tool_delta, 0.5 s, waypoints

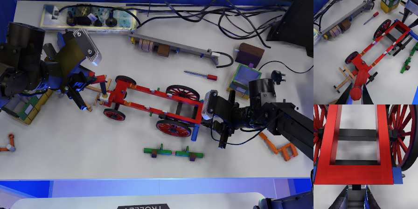R 185 813 291, -68 71 19, 27 0 96, 22. L -111 622 320, 60 71 36, 52 -1 -85, 13. Camera 856, 5 92 38, 100 -6 0

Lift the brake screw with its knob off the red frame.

R500500500500500499478 L500499500500500500520
